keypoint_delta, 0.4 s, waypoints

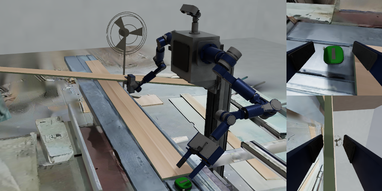R -163 839 2731, -42 -1 91, 6 -100 2, 44. L 187 772 1157, -68 64 -35, -46 0 89, 86. Camera 865, 0 34 94, 100 0 0

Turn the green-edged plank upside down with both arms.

R556493438495508497499499501 L500500500
